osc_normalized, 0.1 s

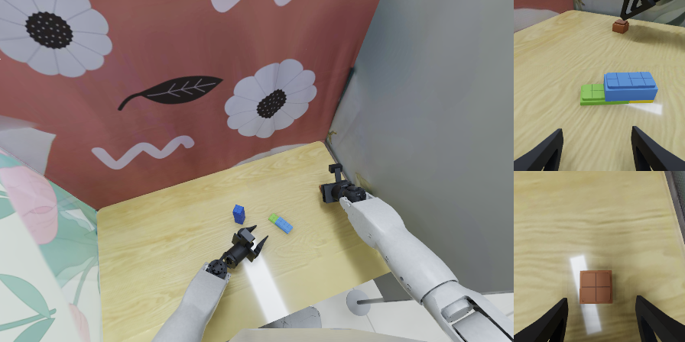R 590 -224 49, 57 11 -81, 18 -98 0, 54. L 414 52 42, 68 -67 -30, -70 -72 1, 55. Base. Head 0 61. Camera 160 60 962, 49 0 -87, 0 -100 0

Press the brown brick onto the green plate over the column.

[0.010, 0.003, -0.028, -0.001, 0.006, -0.005, -0.24, 0.000, 0.000, 0.000, 0.000, 0.000, 0.000, -0.24, 0.000, 0.000, 0.000, 0.000, 0.000]
